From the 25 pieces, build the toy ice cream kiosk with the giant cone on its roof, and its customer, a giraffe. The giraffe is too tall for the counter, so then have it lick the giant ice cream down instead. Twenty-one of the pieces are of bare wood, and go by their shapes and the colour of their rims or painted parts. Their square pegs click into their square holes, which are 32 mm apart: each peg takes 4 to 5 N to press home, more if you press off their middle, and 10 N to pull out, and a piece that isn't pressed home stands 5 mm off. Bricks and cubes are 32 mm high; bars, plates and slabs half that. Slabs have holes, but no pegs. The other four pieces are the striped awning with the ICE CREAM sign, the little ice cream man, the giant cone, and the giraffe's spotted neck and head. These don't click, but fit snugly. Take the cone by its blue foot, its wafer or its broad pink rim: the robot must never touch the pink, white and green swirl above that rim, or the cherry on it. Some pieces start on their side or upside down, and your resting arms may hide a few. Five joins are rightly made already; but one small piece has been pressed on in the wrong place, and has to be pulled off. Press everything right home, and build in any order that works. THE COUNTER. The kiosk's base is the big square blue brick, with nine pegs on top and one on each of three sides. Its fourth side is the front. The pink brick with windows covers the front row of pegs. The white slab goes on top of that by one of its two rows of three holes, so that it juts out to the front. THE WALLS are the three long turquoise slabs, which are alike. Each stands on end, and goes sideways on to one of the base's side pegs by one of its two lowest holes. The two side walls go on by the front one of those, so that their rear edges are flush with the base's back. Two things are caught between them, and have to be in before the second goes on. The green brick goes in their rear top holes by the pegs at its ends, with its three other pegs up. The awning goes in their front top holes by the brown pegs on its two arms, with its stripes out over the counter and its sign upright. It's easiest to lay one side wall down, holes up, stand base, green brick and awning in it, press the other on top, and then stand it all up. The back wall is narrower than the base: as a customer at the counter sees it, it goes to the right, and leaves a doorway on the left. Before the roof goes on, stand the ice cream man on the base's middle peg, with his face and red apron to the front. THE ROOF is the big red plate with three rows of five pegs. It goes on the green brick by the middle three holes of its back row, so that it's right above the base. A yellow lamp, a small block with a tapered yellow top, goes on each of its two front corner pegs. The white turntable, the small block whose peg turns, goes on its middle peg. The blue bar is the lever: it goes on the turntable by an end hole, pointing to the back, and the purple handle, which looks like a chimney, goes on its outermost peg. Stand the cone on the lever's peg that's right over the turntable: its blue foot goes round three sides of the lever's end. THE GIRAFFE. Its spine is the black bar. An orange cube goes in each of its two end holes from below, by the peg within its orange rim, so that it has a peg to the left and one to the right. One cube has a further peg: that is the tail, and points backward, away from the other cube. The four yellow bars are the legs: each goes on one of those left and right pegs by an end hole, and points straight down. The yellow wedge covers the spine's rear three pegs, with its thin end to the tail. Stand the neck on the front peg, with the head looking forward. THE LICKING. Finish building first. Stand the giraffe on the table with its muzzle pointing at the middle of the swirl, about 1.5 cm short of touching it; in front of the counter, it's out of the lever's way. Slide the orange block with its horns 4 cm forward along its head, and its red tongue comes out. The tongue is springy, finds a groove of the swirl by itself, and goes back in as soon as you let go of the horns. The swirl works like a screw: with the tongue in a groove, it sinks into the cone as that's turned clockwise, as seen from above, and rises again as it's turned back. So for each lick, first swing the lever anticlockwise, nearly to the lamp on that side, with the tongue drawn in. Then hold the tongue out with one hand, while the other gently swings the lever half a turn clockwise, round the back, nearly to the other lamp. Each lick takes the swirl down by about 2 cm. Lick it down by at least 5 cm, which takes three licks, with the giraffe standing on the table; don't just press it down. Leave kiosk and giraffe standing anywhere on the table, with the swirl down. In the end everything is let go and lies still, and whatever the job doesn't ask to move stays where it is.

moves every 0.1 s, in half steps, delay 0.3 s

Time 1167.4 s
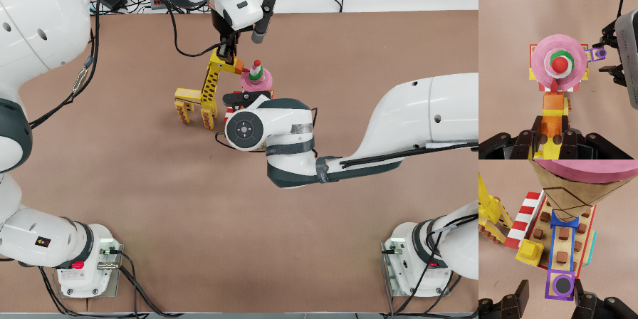C570 R502712352505591542599492506056e604602295 L487666381500600500474500403026e393607307

R500492500 L464498507
R502496498 L466498507
R506496498498496498500 L478498504
R510496498498492498500 L488498500
